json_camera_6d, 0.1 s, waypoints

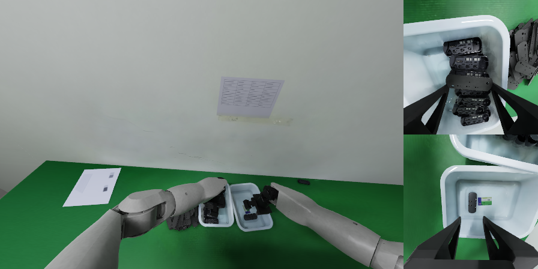R 316 441 797, -15 76 63, -14 -65 75, 45. L 67 446 856, -16 81 56, -98 -21 3, 84. Base. Camera 985, 2 -76 -65
{"right": {"position": [0.316, 0.441, 0.797], "rotation": [-0.979, -0.027, -0.202, -0.137, -0.647, 0.750], "gripper": 0.045}, "left": {"position": [0.067, 0.446, 0.856], "rotation": [-0.144, 0.542, -0.828, -0.977, -0.211, 0.032], "gripper": 0.084}, "base": [0.000, 0.000, 0.000]}

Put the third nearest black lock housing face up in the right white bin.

{"right": {"position": [0.316, 0.442, 0.798], "rotation": [-0.978, -0.025, -0.206, -0.142, -0.646, 0.750], "gripper": 0.046}, "left": {"position": [0.066, 0.452, 0.860], "rotation": [-0.145, 0.545, -0.826, -0.977, -0.209, 0.034], "gripper": 0.077}, "base": [-0.001, 0.000, 0.000]}
